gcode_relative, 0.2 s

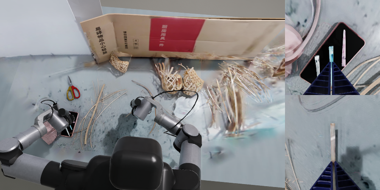R 435 30 34, 30 18 -94, -66 -67 -34, 6. L 305 449 43, 21 15 -97, 57 -82 0, 5. Camera 42 -37 1324, 36 2 -93, 9 -100 1

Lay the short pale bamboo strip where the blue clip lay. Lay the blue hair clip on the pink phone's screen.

T1 G91 G1 X0.2 Y-0.1 Z-9.4 A0.0 B0.0 C0.0 S0.0
T2 G91 G1 X0.0 Y1.4 Z-9.0 A0.1 B0.1 C0.1 S0.0
